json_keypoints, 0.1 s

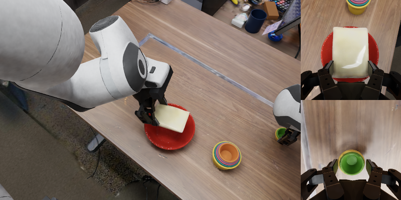R 661 -135 44, 0 0 -100, -100 0 0, 56. L 437 210 117, 11 -41 -91, -96 -29 1, 63. Camera 139 20 782, 41 31 -86, 62 -79 1
{"right": {"points": [662.1, -135.5, 163.7, 699.6, -135.4, 43.5, 623.4, -135.4, 43.9]}, "left": {"points": [424.3, 259.4, 225.2, 397.6, 198.2, 117.2, 477.2, 222.0, 116.0]}}

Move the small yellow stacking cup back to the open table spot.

{"right": {"points": [661.6, -135.4, 166.3, 688.1, -135.4, 46.2, 634.1, -135.4, 46.4]}, "left": {"points": [424.2, 259.4, 225.2, 406.2, 200.8, 117.0, 468.5, 219.4, 116.1]}}
